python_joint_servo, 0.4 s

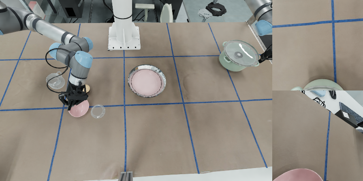R joints 37 -56 90 -94 71 44, 637 -309 120, 53 -45 -72, 11 -80 59, 4. L joints -89 -86 -100 -82 -131 4, 446 834 234, -6 9 -99, -6 -99 -9, 87. Camera 857 24 807, -41 6 -91, 6 100 3
right.servo_j([0.650, -0.983, 1.567, -1.642, 1.248, 0.774])
right.gripper.move(0.004)
left.servo_j([-1.556, -1.499, -1.737, -1.433, -2.283, 0.073])
left.gripper.move(0.087)

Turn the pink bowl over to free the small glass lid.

right.servo_j([0.654, -1.128, 1.628, -1.417, 1.220, 1.043])
right.gripper.move(0.000)
